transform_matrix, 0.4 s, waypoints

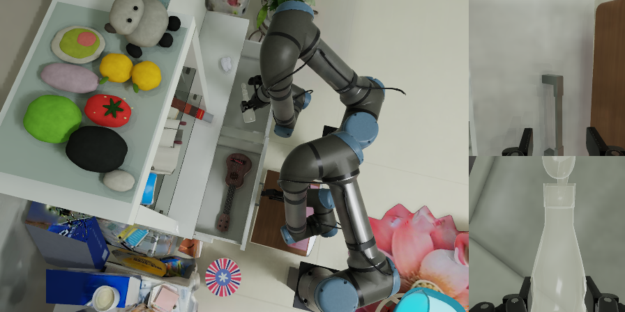R 412 -428 224, 36 7 -93, -81 -47 -35, 50. L 239 -48 213, 71 0 -71, -71 0 -71, 54. Camera 331 201 1658, 6 -26 -96, -97 -23 0
right matrix: 0.460 -0.811 0.360 0.412 -0.881 -0.469 0.068 -0.428 0.114 -0.349 -0.930 0.224; gripper: 0.050
left matrix: -0.001 -0.707 0.707 0.239 -1.000 0.002 0.001 -0.048 -0.003 -0.707 -0.707 0.213; gripper: 0.054

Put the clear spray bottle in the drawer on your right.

right matrix: 0.069 -0.989 0.134 0.418 -0.996 -0.060 0.070 -0.451 -0.061 -0.138 -0.989 0.154; gripper: 0.011
left matrix: 0.001 -0.710 0.704 0.239 -1.000 0.002 0.003 -0.047 -0.003 -0.704 -0.710 0.212
